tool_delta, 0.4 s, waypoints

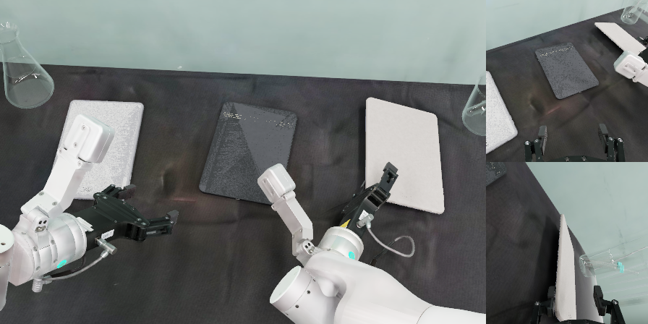R 206 787 493, 48 20 85, 43 -90 -3, 50. L -128 707 404, 53 57 62, 80 -11 -59, 70. Camera 840, 0 83 56, 100 0 0

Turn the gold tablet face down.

R501496500507501516510 L500500500500500500500
